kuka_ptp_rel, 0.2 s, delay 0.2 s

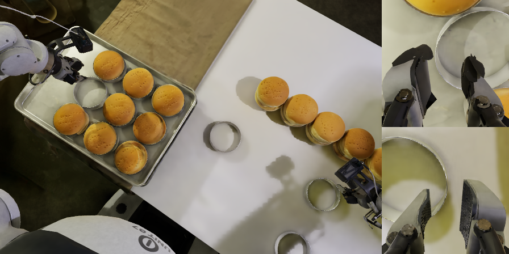R joints 5 -44 -44 -46 -36 -54 -4, 499 -407 36, 14 36 -92, 94 -34 0, 26. L joints -22 5 39 -104 11 -12 -48, 337 469 112, 27 -12 -96, -38 -92 0, 25. Camera 238 -7 904, 18 11 -98, 54 -84 0

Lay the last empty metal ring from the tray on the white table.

L: PTP_REL {A1 0.04, A2 0.37, A3 -0.02, A4 0.78, A5 0.25, A6 -1.07, A7 0.16}
L: GRIP(25.6)
